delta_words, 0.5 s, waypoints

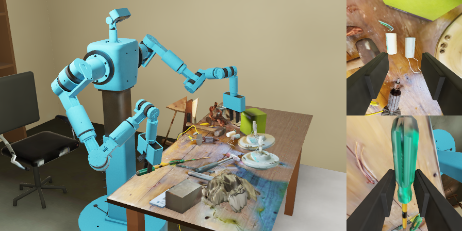R -119 802 1475, -12 98 16, -58 -20 79, 23. L 363 741 1963, 9 99 5, 58 -1 -81, 41. Camera 864, 0 34 94, 100 0 0

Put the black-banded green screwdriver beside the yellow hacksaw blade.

R left 46 down 34 near 38 ccw 1 close 11 L right 0 open 1
